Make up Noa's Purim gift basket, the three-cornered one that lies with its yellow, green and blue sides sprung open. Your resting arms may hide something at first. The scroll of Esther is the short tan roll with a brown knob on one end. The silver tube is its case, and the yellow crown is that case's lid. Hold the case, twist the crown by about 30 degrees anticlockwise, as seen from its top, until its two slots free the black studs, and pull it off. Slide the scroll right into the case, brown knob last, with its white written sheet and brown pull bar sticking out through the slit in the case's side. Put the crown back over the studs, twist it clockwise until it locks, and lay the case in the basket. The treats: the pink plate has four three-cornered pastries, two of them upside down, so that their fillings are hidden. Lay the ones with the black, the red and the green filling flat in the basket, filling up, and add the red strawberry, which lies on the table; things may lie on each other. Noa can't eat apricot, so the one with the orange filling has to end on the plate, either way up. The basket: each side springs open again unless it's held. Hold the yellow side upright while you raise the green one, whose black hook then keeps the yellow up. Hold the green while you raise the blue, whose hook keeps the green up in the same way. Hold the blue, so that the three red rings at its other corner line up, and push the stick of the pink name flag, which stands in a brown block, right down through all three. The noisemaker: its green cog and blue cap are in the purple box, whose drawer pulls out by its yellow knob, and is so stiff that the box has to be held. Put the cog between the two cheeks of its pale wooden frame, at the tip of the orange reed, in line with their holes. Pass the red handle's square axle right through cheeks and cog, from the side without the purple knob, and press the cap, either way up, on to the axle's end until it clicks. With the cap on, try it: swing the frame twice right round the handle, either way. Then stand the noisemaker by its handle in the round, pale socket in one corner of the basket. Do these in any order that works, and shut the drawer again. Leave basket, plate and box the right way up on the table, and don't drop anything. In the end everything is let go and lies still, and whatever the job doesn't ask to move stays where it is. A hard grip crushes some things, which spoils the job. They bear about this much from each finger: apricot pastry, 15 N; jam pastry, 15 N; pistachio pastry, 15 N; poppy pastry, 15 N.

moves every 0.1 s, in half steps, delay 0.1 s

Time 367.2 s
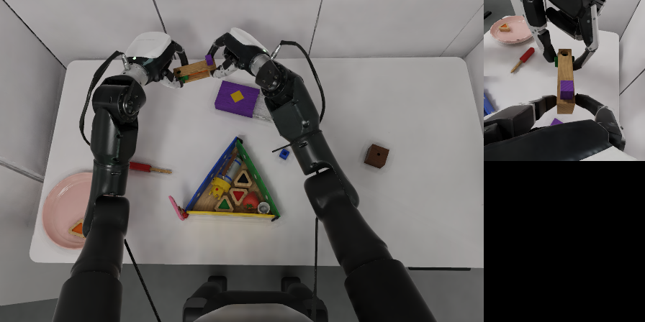C572 R478676363424562481475499597021e538656281 L461674358530595503523490597030e429667273

hold
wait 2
L500498500500500500527
L500500500498500500527
L500500500500500500518
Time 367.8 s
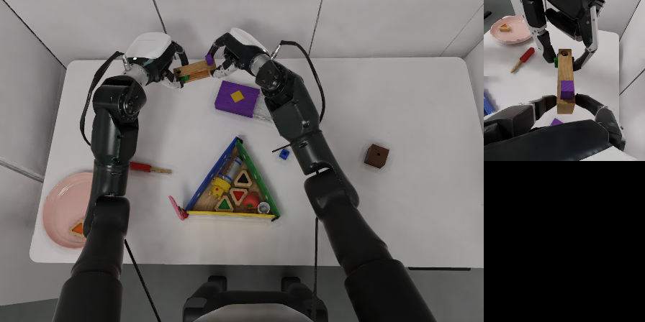C572 R478676363424562481475499597021e538656281 L461674358530595503523490597037e429667272

L498498500500500500505
hold
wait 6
L473460501504498501500
L447418501508496500500
